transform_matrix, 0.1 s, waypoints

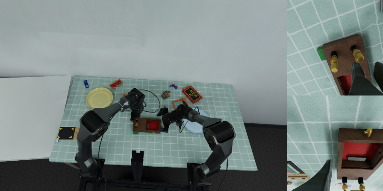R 265 -67 62, 3 49 -87, -100 1 -2, 95. L 287 69 105, -1 0 -100, 94 -34 0, 25. Camera -141 30 1025, 53 1 -85, 6 -100 3
right matrix: 0.001 -1.000 0.026 0.265 -0.871 0.012 0.492 -0.067 -0.492 -0.023 -0.870 0.062; gripper: 0.095
left matrix: 0.345 0.939 -0.006 0.287 0.939 -0.345 -0.003 0.069 -0.005 -0.004 -1.000 0.105; gripper: 0.025

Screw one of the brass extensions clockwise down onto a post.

right matrix: 0.012 -1.000 0.014 0.262 -0.870 -0.004 0.494 -0.052 -0.493 -0.018 -0.870 0.038; gripper: 0.096
left matrix: 0.344 0.939 -0.001 0.287 0.939 -0.344 -0.006 0.069 -0.006 0.001 -1.000 0.105
